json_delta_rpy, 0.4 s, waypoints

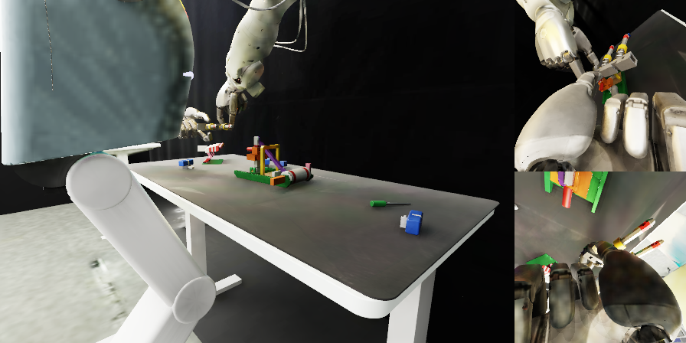R 395 107 172, 7 -1 -100, -25 -97 -1, 11, tips -33 -86 197, -30 -102 197, -18 -75 101, 2 -78 93, 20 -85 82. L 342 159 173, 10 -99 4, -3 -5 -100, 33, tips -48 79 196, -47 121 197, -21 77 100, 0 79 94, 18 86 83. Camera -139 -683 200, 63 75 -19, 77 -64 0

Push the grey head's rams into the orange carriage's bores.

{"right": {"position": {"x": 0.0, "y": -0.1, "z": -0.2}, "rotation": {"roll": 0.0, "pitch": 0.0, "yaw": 0.1}, "grip": 0.00, "thumb": {"thumb_x": -0.2, "thumb_y": 0.5, "thumb_z": 0.3}, "index": {"index_x": 0.0, "index_y": 0.1, "index_z": -0.1}, "ring": {"ring_x": 0.1, "ring_y": 0.1, "ring_z": 0.1}}, "left": {"position": {"x": 3.0, "y": -39.9, "z": 1.5}, "rotation": {"roll": -0.7, "pitch": -0.3, "yaw": 0.0}, "grip": 0.38, "thumb": {"thumb_x": 0.1, "thumb_y": 0.2, "thumb_z": -0.1}, "index": {"index_x": 0.1, "index_y": -0.3, "index_z": -0.1}}}
